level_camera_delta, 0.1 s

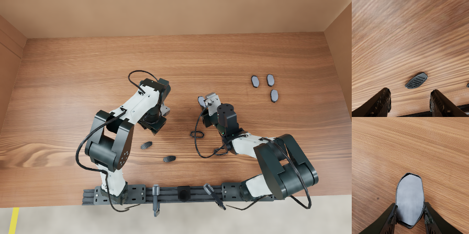R 95 848 336, -39 52 76, 89 1 46, 30. L -137 842 229, -17 94 -30, 84 -2 -55, 35. Camera 903, -4 95 32, 100 4 0

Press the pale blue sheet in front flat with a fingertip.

R562491510504507500495 L488509461499544505501
